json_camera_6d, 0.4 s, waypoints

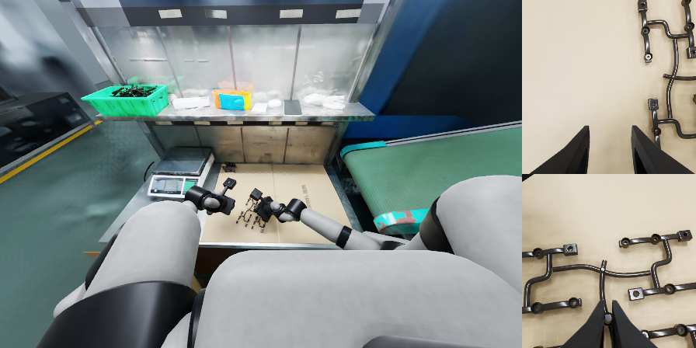R -25 175 711, -63 24 74, 49 -62 62, 5. L -144 146 681, 23 30 93, 90 31 -32, 30. Base. Camera 661, -1 -71 -71
{"right": {"position": [-0.025, 0.175, 0.711], "rotation": [-0.603, -0.749, -0.275, 0.486, -0.618, 0.618], "gripper": 0.005}, "left": {"position": [-0.144, 0.146, 0.681], "rotation": [0.381, -0.902, 0.204, 0.896, 0.306, -0.321], "gripper": 0.030}, "base": [0.000, 0.000, 0.000]}

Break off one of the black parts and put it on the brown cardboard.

{"right": {"position": [-0.024, 0.144, 0.719], "rotation": [-0.587, -0.766, -0.260, 0.523, -0.605, 0.600], "gripper": 0.000}, "left": {"position": [-0.133, 0.150, 0.682], "rotation": [0.385, -0.901, 0.199, 0.893, 0.310, -0.327], "gripper": 0.030}, "base": [0.000, 0.000, 0.000]}
